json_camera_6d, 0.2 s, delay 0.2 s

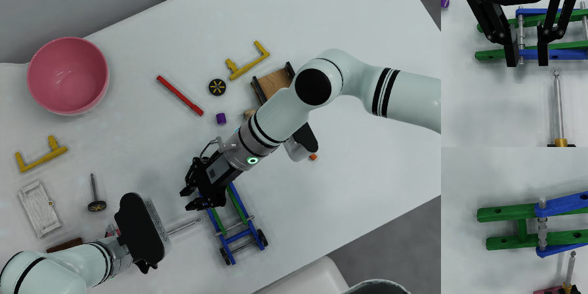R -50 85 877, -55 53 64, 36 85 -39, 20. L -116 161 908, 28 2 96, 44 89 -14, 11. Camera 949, 0 -23 -97
{"right": {"position": [-0.050, 0.085, 0.877], "rotation": [0.750, -0.020, 0.661, 0.362, 0.849, -0.385], "gripper": 0.020}, "left": {"position": [-0.116, 0.161, 0.908], "rotation": [0.855, -0.462, -0.236, 0.439, 0.887, -0.144], "gripper": 0.011}}

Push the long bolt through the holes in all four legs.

{"right": {"position": [-0.050, 0.085, 0.877], "rotation": [0.750, -0.020, 0.661, 0.362, 0.849, -0.385], "gripper": 0.020}, "left": {"position": [-0.106, 0.158, 0.910], "rotation": [0.859, -0.454, -0.237, 0.431, 0.891, -0.144], "gripper": 0.000}}
